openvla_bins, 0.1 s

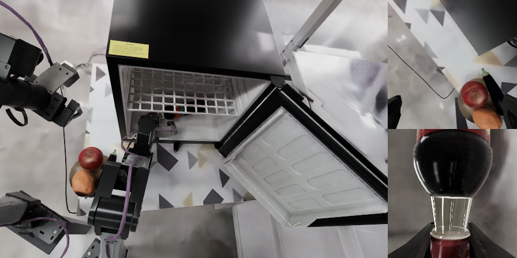R -156 -52 867, 8 -64 76, -4 76 65, 30. L -347 -68 584, 5 3 100, 84 54 -6, 90. Camera 871, 22 -43 -88

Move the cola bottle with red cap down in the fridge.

128 128 128 128 128 128 0 128 128 128 128 128 128 255
